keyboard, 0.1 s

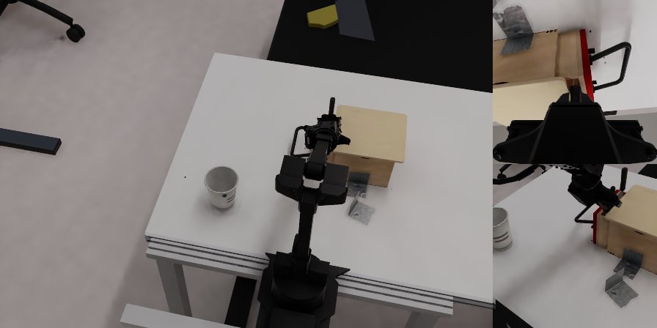R 171 987 843, 19 82 55, -93 -3 37, 12. Camera 1118, -1 79 62, 100 1 0

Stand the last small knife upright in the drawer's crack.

> x12
